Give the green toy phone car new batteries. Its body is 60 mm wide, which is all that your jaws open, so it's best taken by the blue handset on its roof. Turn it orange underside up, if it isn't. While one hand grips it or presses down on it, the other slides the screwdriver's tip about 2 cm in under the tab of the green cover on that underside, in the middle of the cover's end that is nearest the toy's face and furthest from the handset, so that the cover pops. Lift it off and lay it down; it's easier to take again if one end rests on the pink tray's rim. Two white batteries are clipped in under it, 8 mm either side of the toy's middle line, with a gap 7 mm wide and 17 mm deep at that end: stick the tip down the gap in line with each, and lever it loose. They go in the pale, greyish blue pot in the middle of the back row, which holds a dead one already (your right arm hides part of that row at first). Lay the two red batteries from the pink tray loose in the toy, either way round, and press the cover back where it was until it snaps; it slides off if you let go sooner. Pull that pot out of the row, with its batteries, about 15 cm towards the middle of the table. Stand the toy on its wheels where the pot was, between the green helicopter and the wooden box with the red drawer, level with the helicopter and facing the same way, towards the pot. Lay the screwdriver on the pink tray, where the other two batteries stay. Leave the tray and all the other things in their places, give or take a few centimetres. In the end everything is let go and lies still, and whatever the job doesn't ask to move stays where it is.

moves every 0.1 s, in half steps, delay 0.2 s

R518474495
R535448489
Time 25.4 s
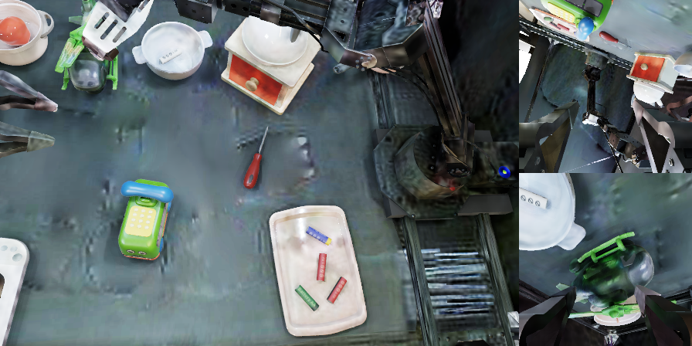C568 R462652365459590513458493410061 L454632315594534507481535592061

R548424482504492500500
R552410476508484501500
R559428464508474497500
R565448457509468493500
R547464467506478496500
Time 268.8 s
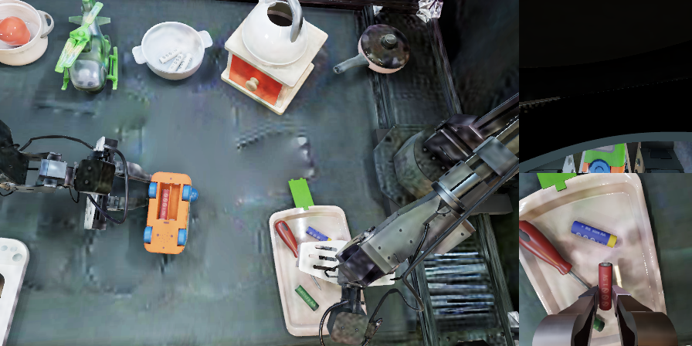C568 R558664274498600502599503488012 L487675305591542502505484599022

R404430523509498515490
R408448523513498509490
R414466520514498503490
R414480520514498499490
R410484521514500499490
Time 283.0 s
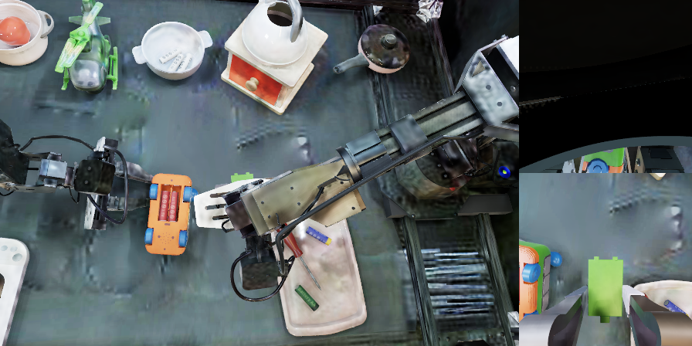C568 R517651297506592539599490510034 L488675305591542502505484599022

R417490478517514509490
R427488480513514509490
R437492483509512511490
R445492486507510513490
R451492486505508512490
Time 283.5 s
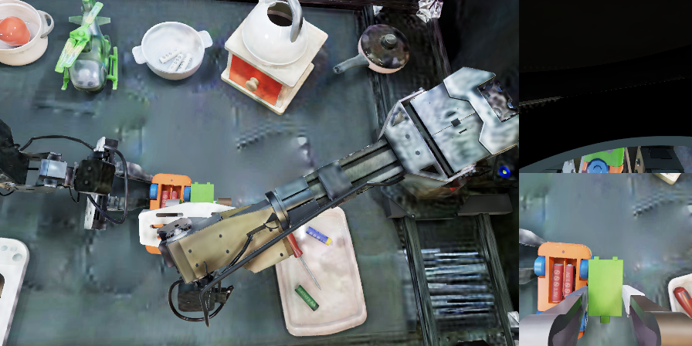C568 R504652294507588548600492500034 L488675305591542502505484599022

R461492489505508510490
R467490491503508510490
R476486494501504508490
R484490499500502506490
R488494501
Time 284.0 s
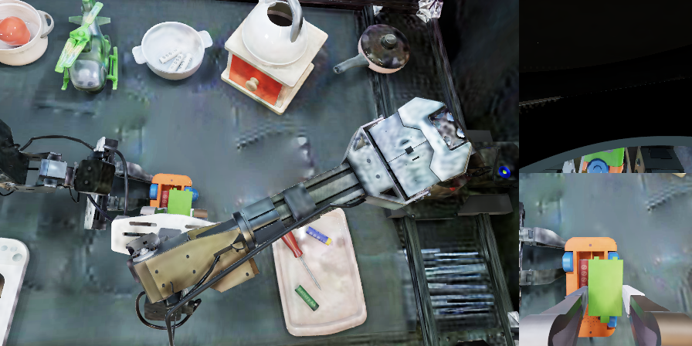C568 R497654292506586551600496494034 L488675305591542502505484599022

R490498503
R490498505500500506490
R489500507
R493500508
R495494508
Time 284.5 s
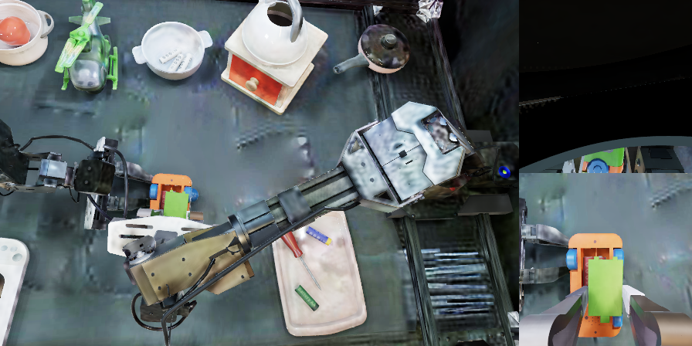C568 R496656291505586551600497494034 L488675305591542502505484599022

R496490506
R496488506
R496488506
R496490504
R496490504
R496492504
R496492504
R496492500
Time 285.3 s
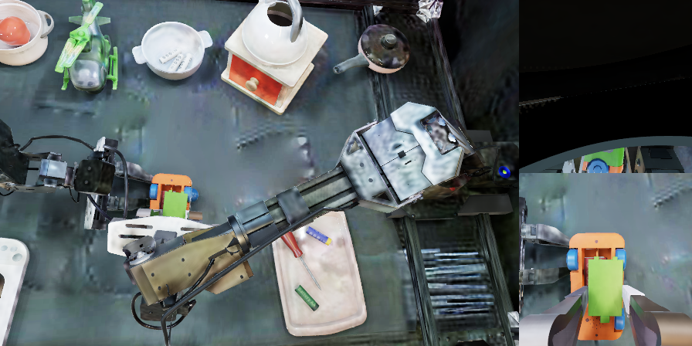C568 R495657292505586551600498494034 L488675305591542502505484599022

R498492500
R498492498
R498492498
R500492498
R500496500
R500496500
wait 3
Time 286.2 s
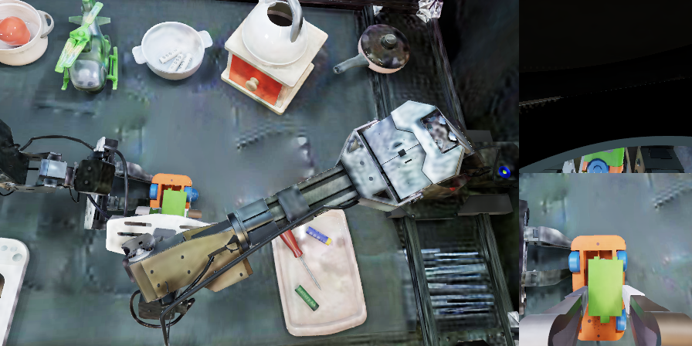C568 R495656292504586551600498494034 L488675305591542502505484599022

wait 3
R500502504492500499490
R499502508484500501490
R499500512480502500490
R497500516478502500490
R499504512486500499490
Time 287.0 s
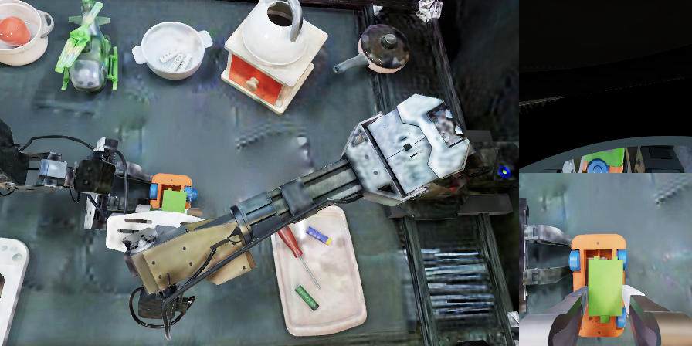C568 R495656293503589545600499494034 L488675305591542502505484599022

R500506506492498499490
R502508502
R502510500
R502510502
R500508504
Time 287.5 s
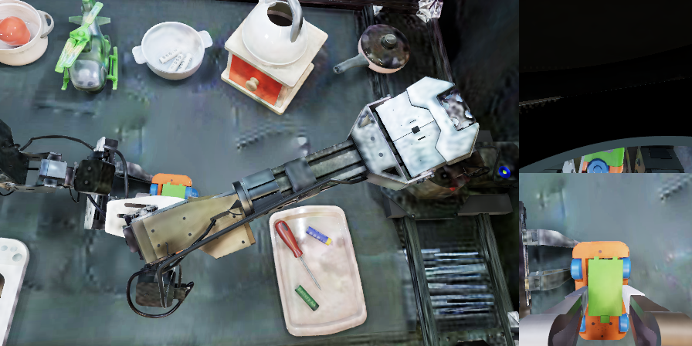C568 R494656294503592539600500493034 L488675305591542502505484599022

R500508504
R500508506500500496490
R498508506500500494490
R496508506501502492490
R494510504498502494490
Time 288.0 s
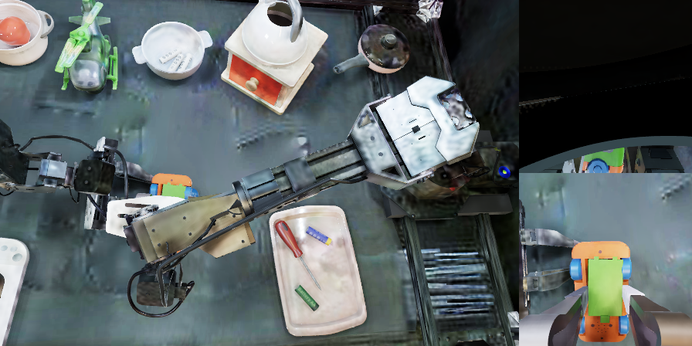C568 R494656295503592539600499494034 L488675305591542502505484599022

R496520504500500494490
R496522504500500494490
R494522504500500494490
R494524504500500494490
R496522504501500492490
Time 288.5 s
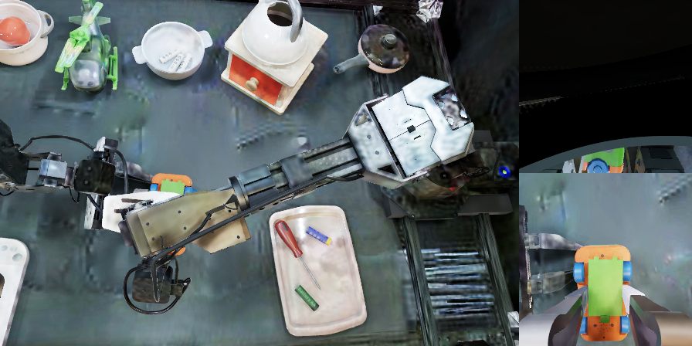C568 R494655296505592538600498493034 L488675305591542502505484599022

R498522502500498494490
R500524502
R500522502500498498490
R502522502
R504520504
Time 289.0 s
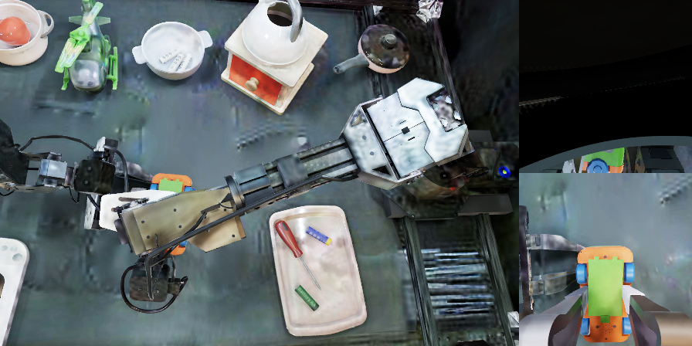C568 R493655296505592538600497493034 L488675305591542502505484599022

R504516502
R502516504
R500512506
R500508506
R500502504
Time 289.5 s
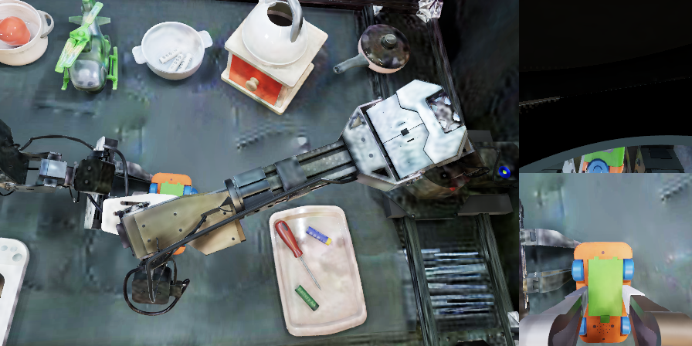C568 R493657296506592538600496494034 L488675305591542502505484599022

R500502504
R500502504
R500502504
R500502504
R500502504
R500502504
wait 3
R500502502
R500500502
R500500502500500502514
R500500502500500502513
R500500502500502502509
hold
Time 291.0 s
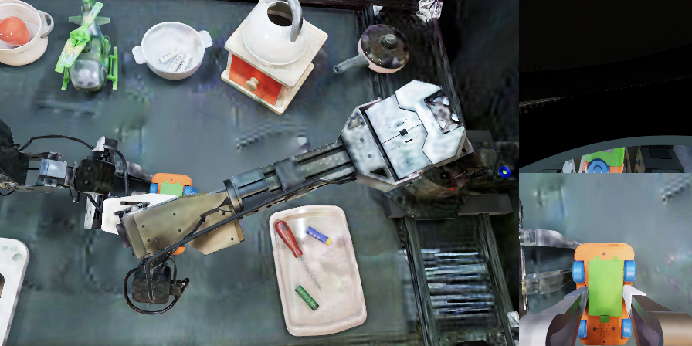C568 R493658295505592538600496494043 L487675305591542502505484599022

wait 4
R500488498504502500500
R499480492508500503500
R499476486512500503500
R498468478512500505500
R498468480514498505500
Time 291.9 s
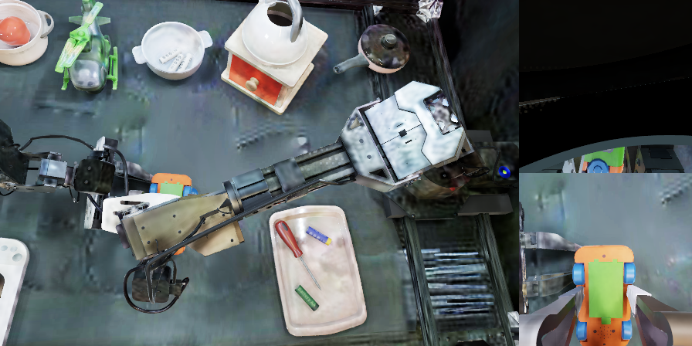C568 R493657296507590543600496493045 L488675305591542502505484599022

R499472486516498505500
R499480486510498505500
R497482484504498504500
R497484484502498504471
R499486482500498504471
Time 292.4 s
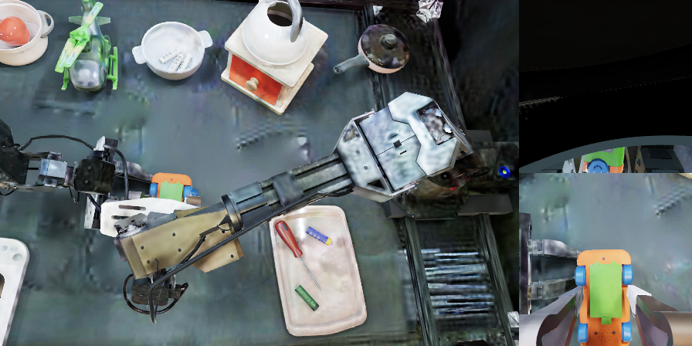C568 R493655297506587549600497492045 L488675305591542502505484599022

R499486482500496504483
R499484482
R499486484
R499488490
R498490496
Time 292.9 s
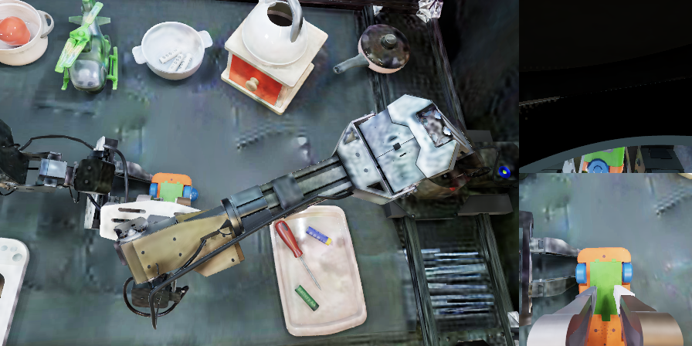C568 R493654295505587550600498494017 L488675305591542502505484599022

R498498502
R500508506
R502512506
R503516508
R503512510
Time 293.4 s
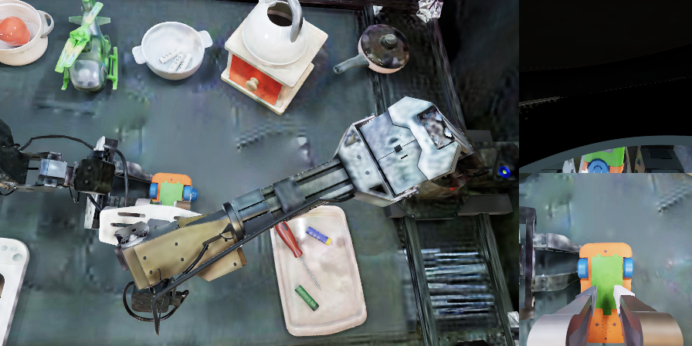C568 R493655294504587550600499494017 L488675305591542502505484599022

R503512510
R503514512
R505516512
R503510512
R503508512
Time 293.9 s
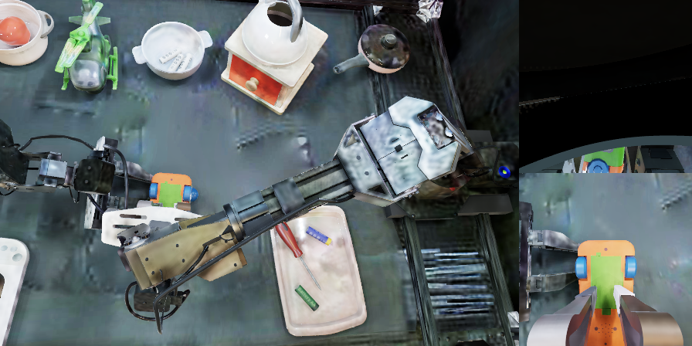C568 R493657295503587550600500495017 L488675305591542502505484599022

R503508512
R503508512
R503508512
R503508512
R503506510
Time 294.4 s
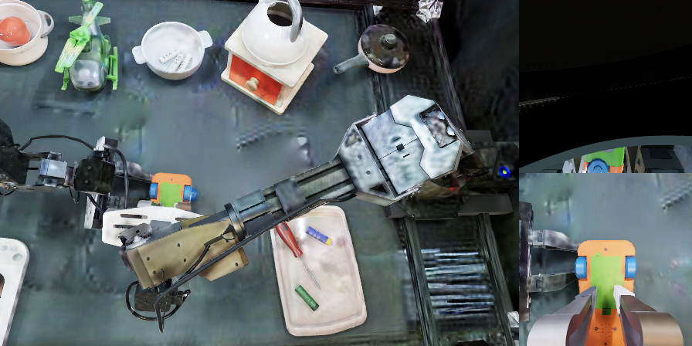C568 R493657295503587549600500495017 L488675305591542502505484599022

R503506510
R501504510
R501504508
R501504510
R501504510
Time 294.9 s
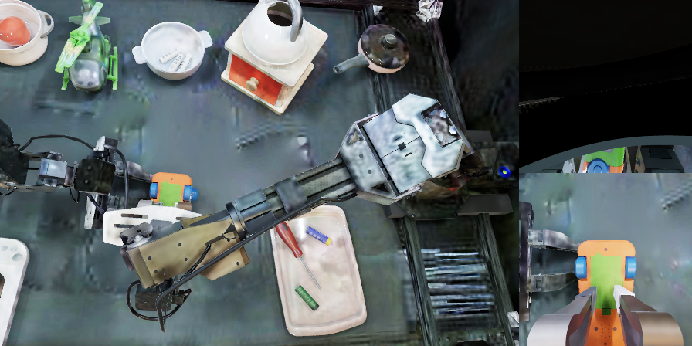C568 R493657295503587550600500495017 L488675305591542502505484599022

R501504508
R501504508
R501504508
R501504508
R501504508
R501504508
R501504508
R502474502
R502444496
R508442523494510500500
R513448539488512505500
R516454549485514507500 L500500504
R518464559481518509500 L500502504
R520474558477518512500 L500500504
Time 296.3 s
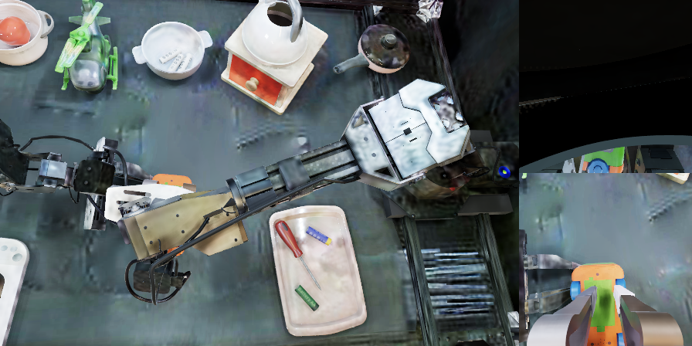C568 R497651305510589544599497484017 L488675305591542501506484599022

R515480543479514512500 L500502504
R515482545481516513500
R518486548481520513500
R517486541483518513500
R516486551483520515500
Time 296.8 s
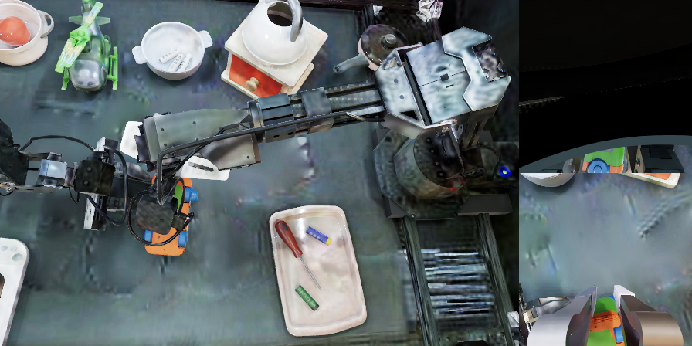C568 R501649320511595529595499469017 L488675305591542501506484599022

R516488553483522515500
R511486541485518513500
R511492543485522515500
R513496545483526517500
R514504555483530517500
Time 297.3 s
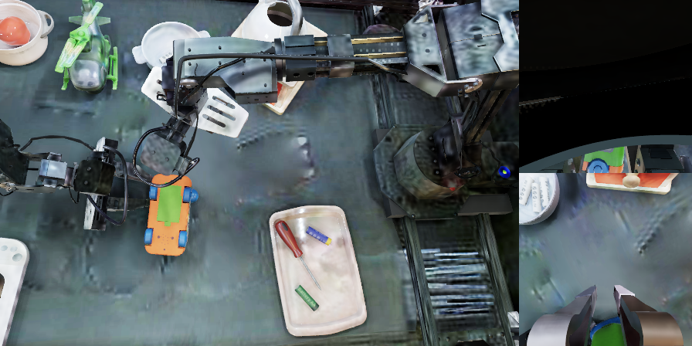C568 R506650333507598516587502451017 L488675305591542501506484599022

R512508557485530515500
R509510543489524511500
R504512524489516509513
R499514512491512507513
R498514506494508506508
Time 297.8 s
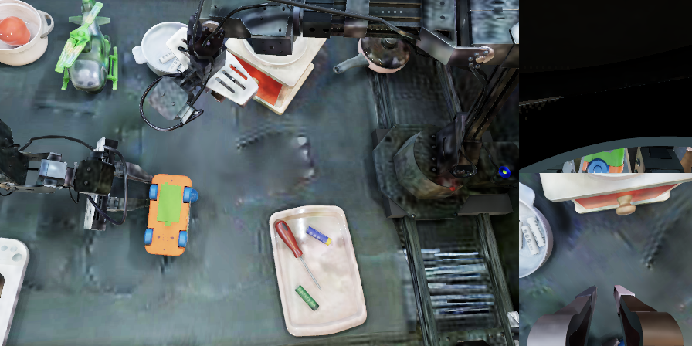C568 R509653346503600506576502435022 L488675305591542501506484599022

R496512502494506506500
R494512500496506504500
R494508498496504504500
R494510498496504502500
R494512498496504502500
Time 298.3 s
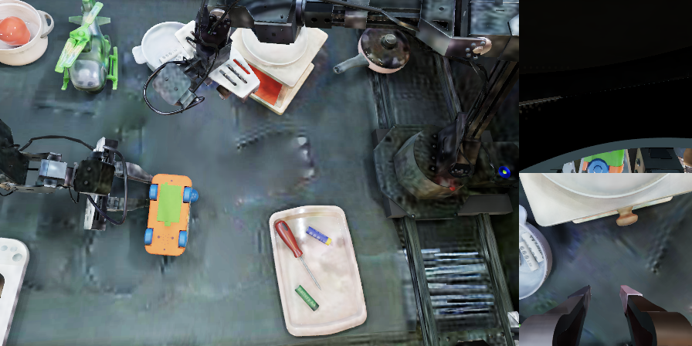C568 R510656349501600502571501429029 L488675305591542501506484599022

R494516498
R494514496498502502500
R493514491
R491510487
R493508487
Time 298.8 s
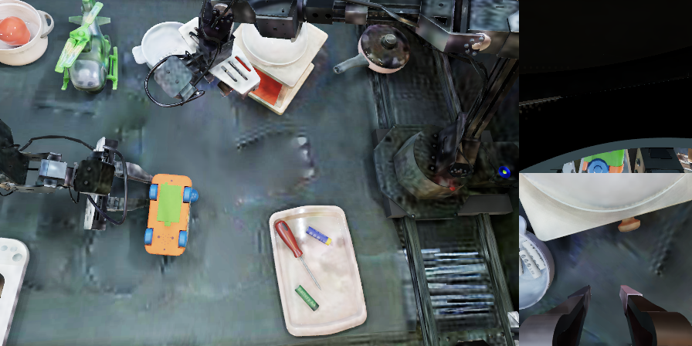C568 R511657351500600501568501427029 L488675305591542501506484599022

R493508487
R491508487
R491506487
R493502489
R495498492
R494498496
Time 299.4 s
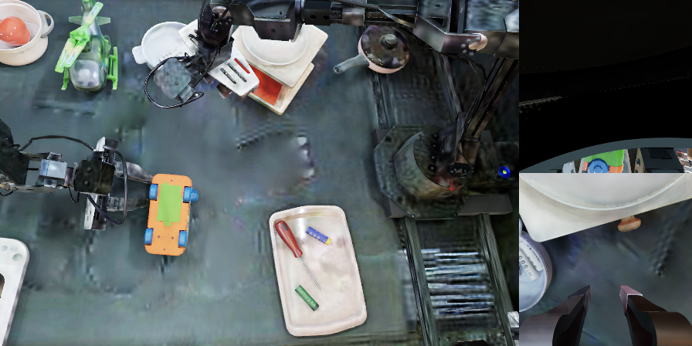C568 R511659350500600500568500427029 L488675305591542501506484599022

R496498500
hold
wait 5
R489502519 L500494500
R473504540 L500488500
R468508554 L500472500
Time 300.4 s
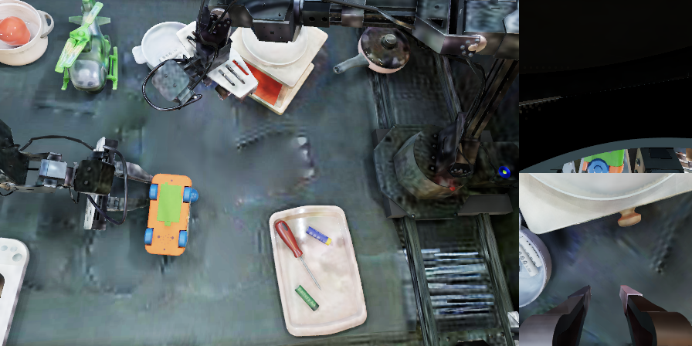C568 R508658351500600501569501427029 L488675305591542501506484599022

R467508564 L500460500
R467506566 L502440498498500502490
R467506562 L504430496496500504490
R476510548 L502446496493498517490
R483514539 L504464496488498527490
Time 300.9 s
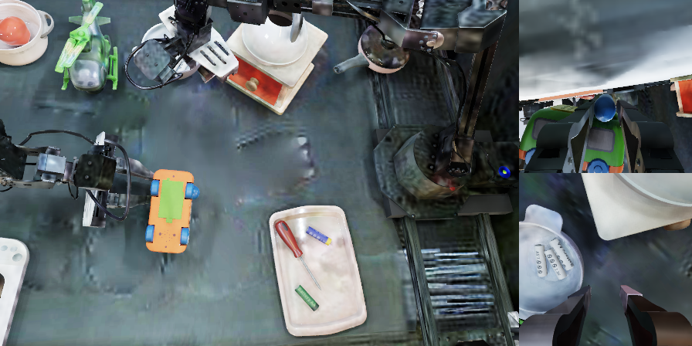C568 R501660361500600501569500427029 L488668305589545501506486599022

R492520521 L508472497485496533490
R497522512 L510472497487496535490
R499524508 L510470495487498535490
R502524506 L510470495487498535490
R506528504 L512470497491498535490
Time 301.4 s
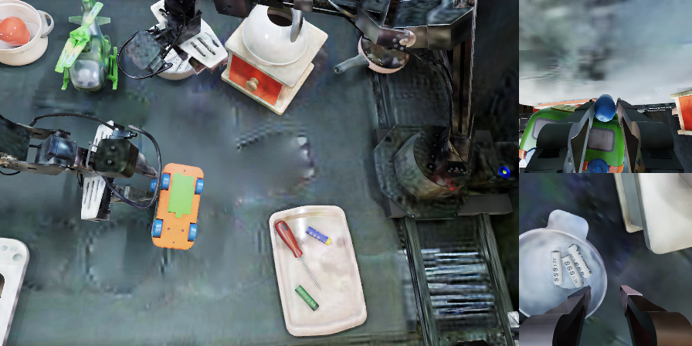C568 R498664365499600501568501427029 L487665304571571498505499600022

R508532505 L512468495493498536490
R510524505 L512466495493496536490
R510514503 L512470495493496536490
R510508503498500498480 L510476497495498538490
R510506503498500498480 L508478499495498540490
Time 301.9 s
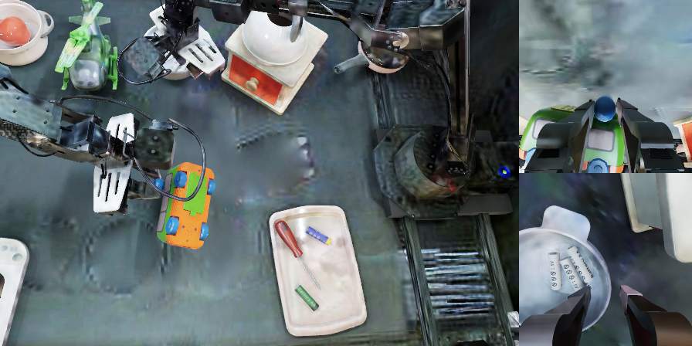C568 R497668366499600501568501427029 L488662304549587495502505600022

R510506503498500498479 L508478497495496540490
R510506505498500498489 L510478497495496540490
R508504505 L510478495497496538490
R508504503 L508478497499496538490
R506502502 L508478497499498538490
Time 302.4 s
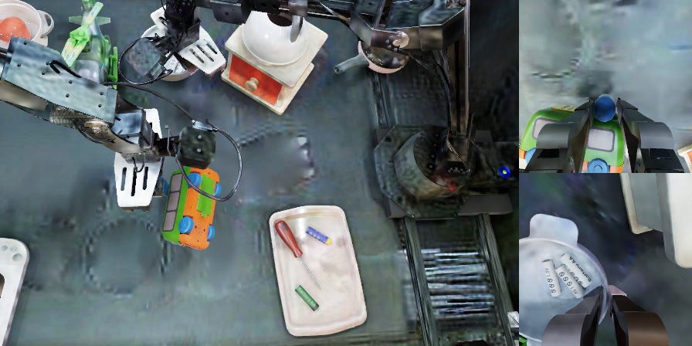C568 R498668366499600500569501427003 L489660303518598493497508600022

R506502504 L506480496499498540490
R506502504 L506478496501498540490
R504502502 L506478498501498538490
R504502502 L504478496503498538490
R504502502 L504478496503498538490
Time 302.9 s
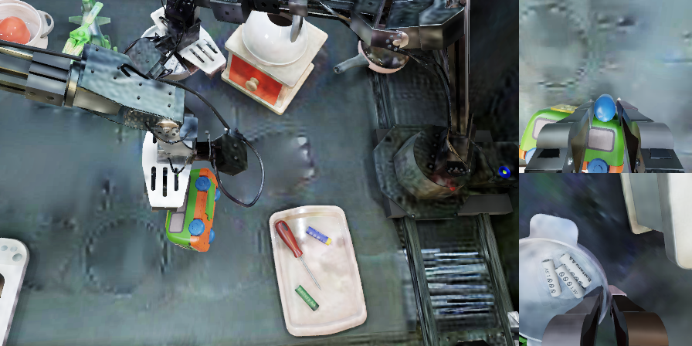C568 R498668366499600500569501427003 L489658303485599492493506600022

R504502502 L504478496503498540490
R504502502 L502478496505500540490
R504502502 L504478494505500536490
R504502502 L507478492507500535490
R504502502 L507488492504500520490
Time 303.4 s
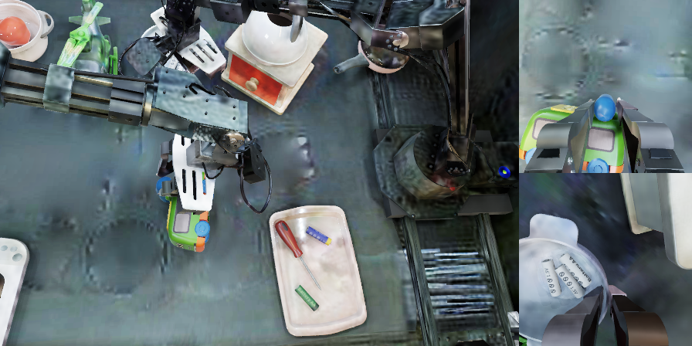C568 R498668366499600500569501427003 L490657303454589494490501599022

R504502502 L503498492503502508490
R504502502 L503500490
R504502502 L503498490
R504502502 L505500488
R504502502 L501494488
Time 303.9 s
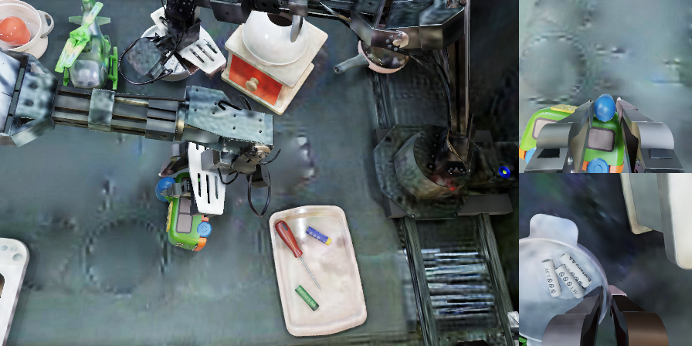C568 R498668366499600500569501427003 L490660304445584496489498599022

R504502502 L499496490
R504500502 L499500490
R504502502 L499502490
R504502502 L499500490
R504502502 L499500490
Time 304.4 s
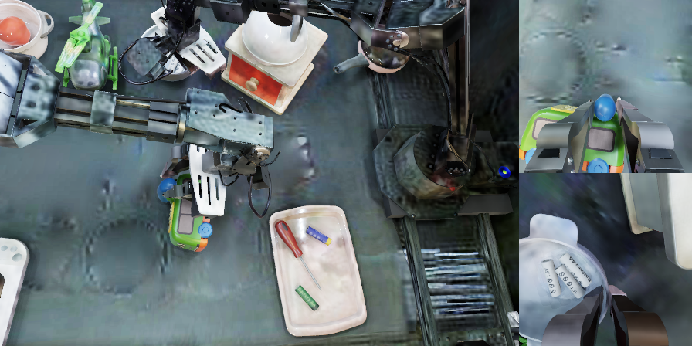C568 R498668366499600500569501427003 L491661304446584496489498599022

R504502502 L499500490500502498527
R504502502 L499500490500502498527
R504502502 L499496490500502498522
R504502502 L499490492502502500505
R504502502 L499490490
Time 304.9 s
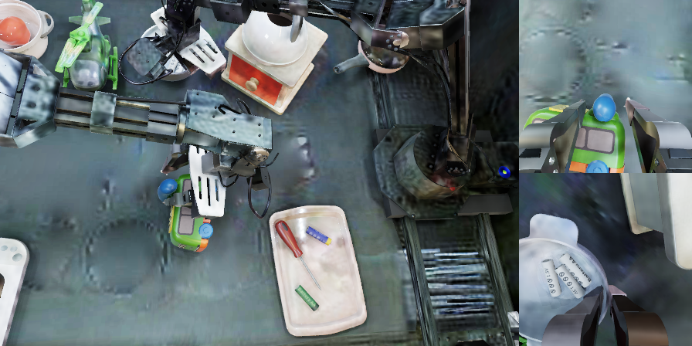C568 R498668366499600500569501427003 L491662303446584496489498599048

R504502502 L500490494
R504502502 L502492498
R504502502 L502492502
R504502502 L504492502
R504502502 L504492502
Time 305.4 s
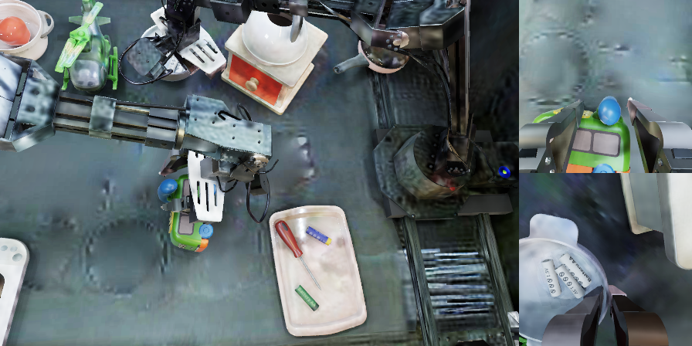C568 R498668366499600500569501427003 L490662302445584497490497599048

R504502502 L502494502
R504502502
R504502502
R504502502
R504502502
R504502502
R504500502
R504500502
R504502502
R504502502
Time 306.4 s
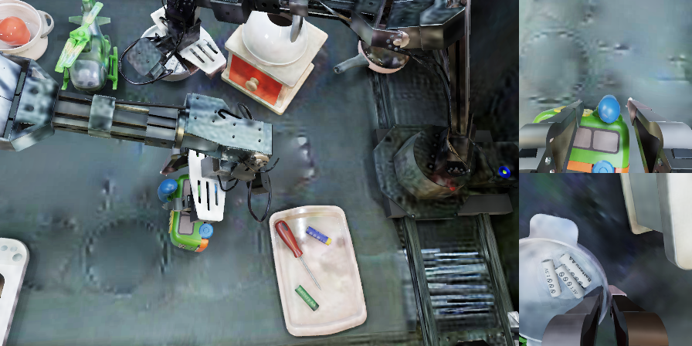C568 R498668366499600500569501427003 L491661302446584497490497599048

R504502502
R504500502 L494476500
R504500502 L490450501
R504502502 L490458501499500488500
R504502502 L496478502500500476500
R504500502 L500496500499500464500
R504500502 L500502500499502460500
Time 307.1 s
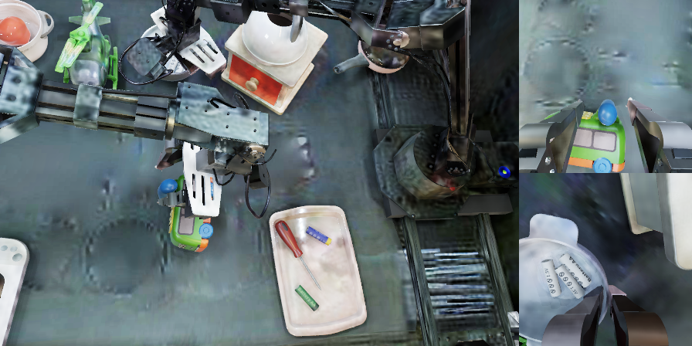C568 R498668366499600500569501427003 L489655302454589497489498599048

R504502502 L500502502501502456500
R504502502 L500506500501502456500
R504500502 L500506500501504456500
R504500502 L500508498501506458500
R504502502 L500510498501506458500
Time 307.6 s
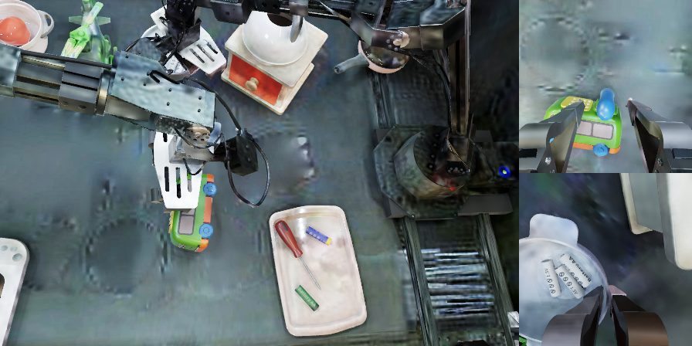C568 R498668366499600500569501427003 L488654303486599497489501599048

R504502502 L500510496501506458500
R504502502 L500510494501508458500
R504502502 L500510496501508458500
R504502502 L500512496501508458500
R504500502 L500514496501506458500
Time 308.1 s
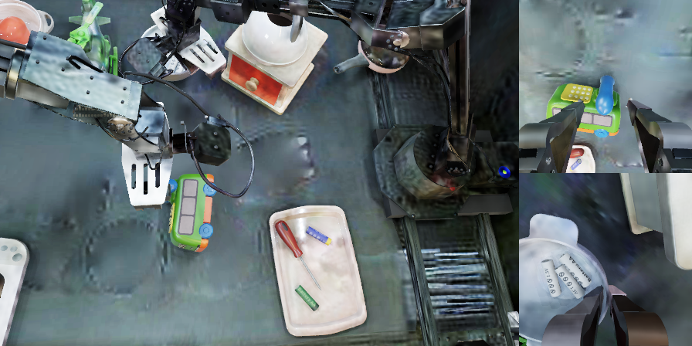C568 R498668366499600500569501427003 L488654303516599497492504600048

R504500502 L500514498501506458500
R504502502 L498516496503508458500
R504502502 L498516496503508458500
R504500502 L496516496503508460500
R504502502 L496518496503508460500
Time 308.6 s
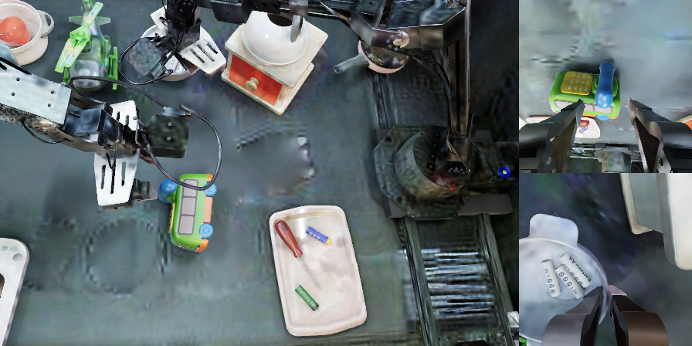C568 R498668366499600500569501427003 L487654304551586497496505600048

R504502502 L496518496503506460500
R505502484 L496518496503506458500
R507502466 L494520496503506460500
R506502444 L492520497503506460500
R504500426 L492520497503506460500
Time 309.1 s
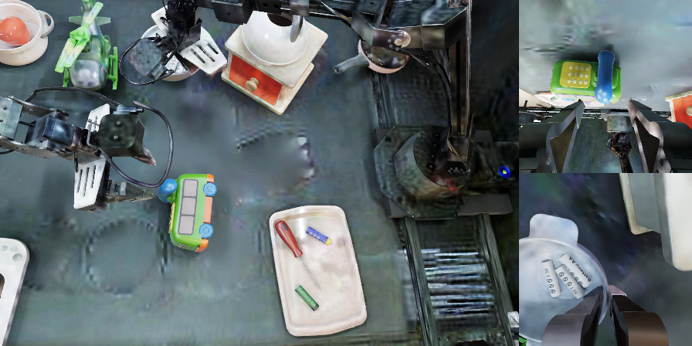C568 R499668365499600500568501427003 L486655304574567497501504600048

R503502408 L492526499501506460500
R500500394 L490532499503506462500
R500502388 L490532503501502462500
R501502386498494500498 L488532505501502464500
R502502394 L486534505500502470500
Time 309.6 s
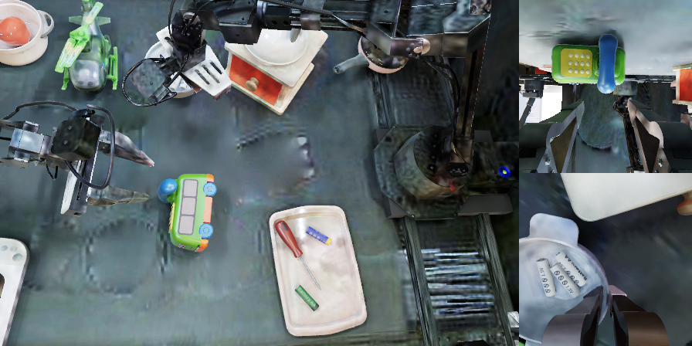C568 R501668352500600501567501426003 L485654304593537494506502600048

R501502406 L483536507500500476500
R502502416 L484538505501500484500
R501502440 L486536505502500494500
R498500446 L488540505
R498500448 L488548505502500506500
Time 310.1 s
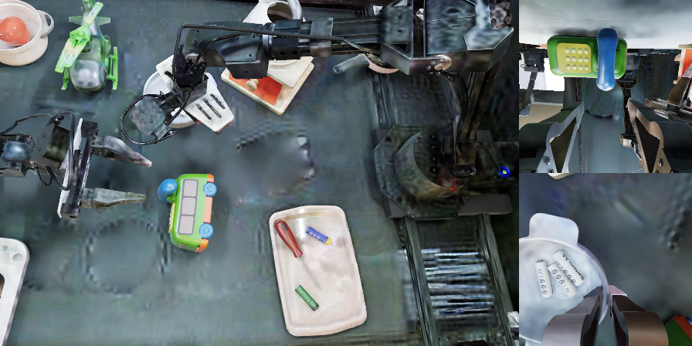C568 R502668338500600501567501426003 L484655304599515493507501600048

R500502446 L488550503501500508500
R500502448 L488546505501498508500
R500502450 L490542503502498506500
R499502454 L490542501502500506500
R499500454 L490540501504500506500
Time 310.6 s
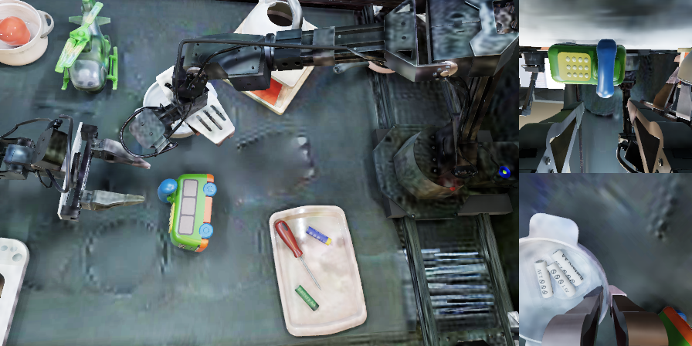C568 R502668334500600501567501426003 L483659304599515493507501600048

R499500454 L492540501504500506500
R499500458 L492534501502500506500
R499502464 L494530502502500506500
R498502468 L494526502502500506500
R498502470 L496526502502500506500
